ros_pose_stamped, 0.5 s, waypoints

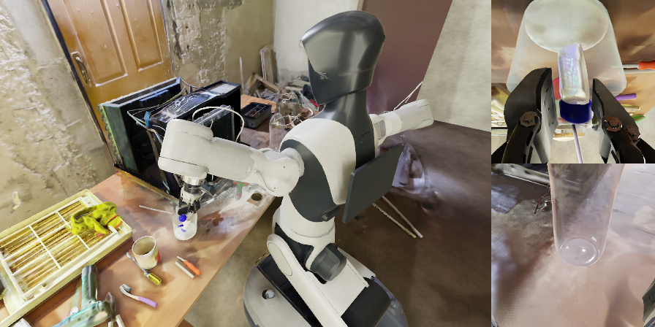R 340 -239 111, 68 72 -12, 73 -68 2, 126. L 224 449 81, -10 38 -92, -97 -23 2, 27. Camera -408 651 809, 63 -48 -61, -60 -80 0
right_pose: {position: {x: 0.3403, y: -0.2389, z: 0.1115}, orientation: {x: -0.684, y: -0.302, z: -0.611, w: 0.258}}
right_gripper: {position: 0.1260}
left_pose: {position: {x: 0.2239, y: 0.4489, z: 0.0811}, orientation: {x: -0.769, y: 0.608, z: 0.161, w: 0.117}}
left_gripper: {position: 0.0271}

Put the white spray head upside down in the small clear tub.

right_pose: {position: {x: 0.3402, y: -0.2386, z: 0.1117}, orientation: {x: -0.684, y: -0.302, z: -0.612, w: 0.259}}
right_gripper: {position: 0.1262}
left_pose: {position: {x: 0.2240, y: 0.4491, z: 0.0814}, orientation: {x: -0.769, y: 0.608, z: 0.160, w: 0.118}}
left_gripper: {position: 0.0373}
